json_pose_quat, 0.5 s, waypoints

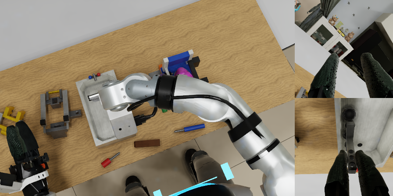R 325 62 116, 26 -1 -97, 6 100 0, 10. L 300 264 243, 98 -4 19, -17 -67 72, 29. Camera 85 78 951, 24 -10 -97, -38 -92 0
{"right": {"position": [0.325, 0.062, 0.116], "rotation": [0.131, 0.030, 0.991, -0.001], "gripper": 0.010}, "left": {"position": [0.300, 0.264, 0.243], "rotation": [0.323, 0.590, 0.242, 0.699], "gripper": 0.029}}

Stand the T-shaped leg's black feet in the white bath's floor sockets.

{"right": {"position": [0.318, 0.061, 0.106], "rotation": [0.117, 0.021, 0.993, -0.001], "gripper": 0.000}, "left": {"position": [0.300, 0.265, 0.242], "rotation": [0.322, 0.592, 0.242, 0.698], "gripper": 0.030}}
